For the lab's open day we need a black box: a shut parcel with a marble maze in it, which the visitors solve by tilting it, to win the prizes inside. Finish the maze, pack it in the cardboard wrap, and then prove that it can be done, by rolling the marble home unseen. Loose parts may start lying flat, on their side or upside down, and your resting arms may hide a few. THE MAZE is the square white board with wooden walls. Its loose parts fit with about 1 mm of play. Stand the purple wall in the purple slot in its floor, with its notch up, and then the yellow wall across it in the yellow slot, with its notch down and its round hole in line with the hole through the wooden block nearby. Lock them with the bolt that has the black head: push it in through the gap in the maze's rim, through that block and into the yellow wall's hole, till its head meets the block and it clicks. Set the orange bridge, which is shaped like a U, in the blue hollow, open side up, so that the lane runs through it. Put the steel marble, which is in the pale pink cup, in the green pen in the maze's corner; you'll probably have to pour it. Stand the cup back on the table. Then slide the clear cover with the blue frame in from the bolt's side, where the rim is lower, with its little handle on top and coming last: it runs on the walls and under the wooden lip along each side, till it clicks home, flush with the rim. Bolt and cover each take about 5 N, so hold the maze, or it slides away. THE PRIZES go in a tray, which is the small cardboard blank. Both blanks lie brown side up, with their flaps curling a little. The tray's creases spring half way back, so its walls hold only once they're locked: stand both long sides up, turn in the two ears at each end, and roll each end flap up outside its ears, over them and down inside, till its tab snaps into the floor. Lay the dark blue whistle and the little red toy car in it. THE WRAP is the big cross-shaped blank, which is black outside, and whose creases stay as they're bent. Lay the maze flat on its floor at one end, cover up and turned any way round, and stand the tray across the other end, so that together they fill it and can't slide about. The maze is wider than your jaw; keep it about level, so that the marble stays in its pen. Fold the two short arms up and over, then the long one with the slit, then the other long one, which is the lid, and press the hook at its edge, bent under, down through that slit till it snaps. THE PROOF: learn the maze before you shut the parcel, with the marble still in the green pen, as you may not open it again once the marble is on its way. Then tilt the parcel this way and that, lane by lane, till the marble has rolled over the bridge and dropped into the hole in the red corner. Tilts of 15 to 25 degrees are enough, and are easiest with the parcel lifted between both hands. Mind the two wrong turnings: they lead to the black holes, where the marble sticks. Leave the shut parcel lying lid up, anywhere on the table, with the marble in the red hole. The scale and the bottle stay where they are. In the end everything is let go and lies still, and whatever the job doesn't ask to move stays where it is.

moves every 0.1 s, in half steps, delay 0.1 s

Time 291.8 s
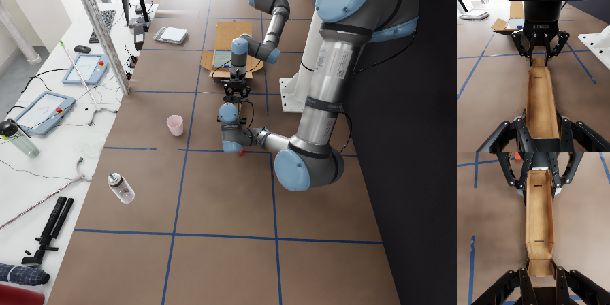C555 R508754509497598483401500513048 L503754473508582557599500487061

L500504500
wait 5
R500500500500500500518 L500500500500500500460
R500500500500500500518 L500500500500502500460
R500500500500500500518 L500500500500502500460
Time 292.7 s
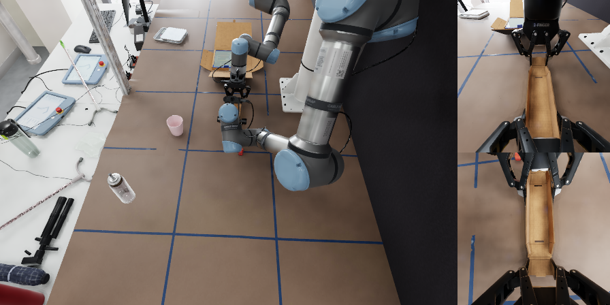C555 R509754509498598483401500513048 L503754473508582556599500487061

R500500500500500500518
R500500500500500500518 L500498498500500500460
R498500500500500500505 L498498498500500500460
L498498498500500500460
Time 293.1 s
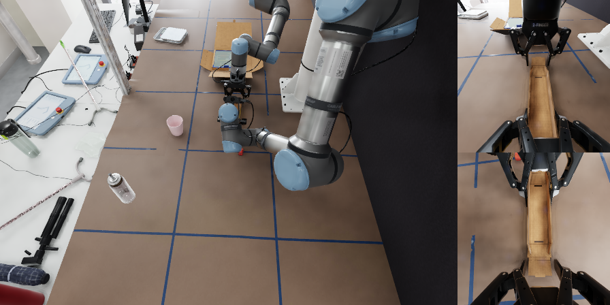C555 R509754509498598483401500513066 L503754474508582556599500486055

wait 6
R498494496492500500500
R498490492484500503500
R500486490478500503500
R500488492478502503500
R500488490480502503500
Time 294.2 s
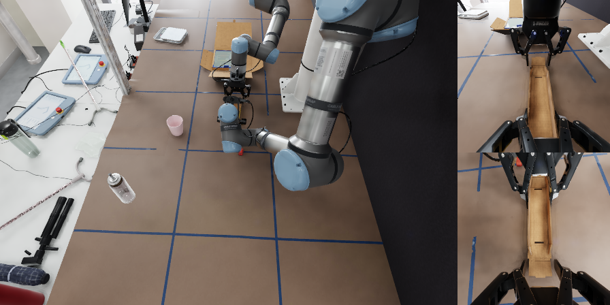C555 R508753508497597478401500513066 L503754473508582556599500486055

R500490490482502503500
R500490490484502503500
R500492490486500501500
R500494492488500500500
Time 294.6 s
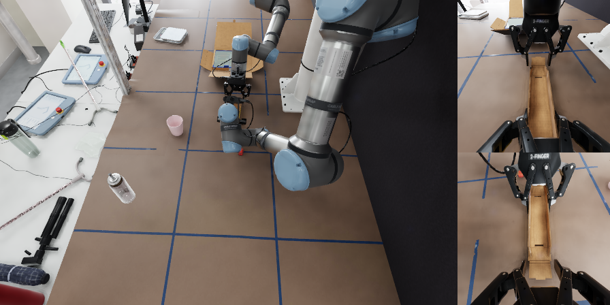C555 R508752506496596471401500514066 L503754473508582556599500486055

R500496492492500500500
R500500494
R500502494
R500504494
